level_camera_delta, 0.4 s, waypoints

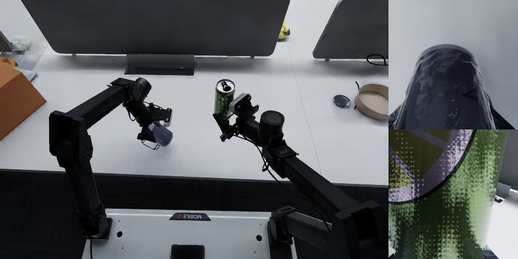R 77 595 464, -69 15 71, 72 1 69, 58. L -169 748 485, 32 94 -9, -10 -7 -99, 74. Camera 833, -2 83 55, 100 3 0

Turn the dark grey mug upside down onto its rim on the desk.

R500500500500500500489 L505500501494487462488
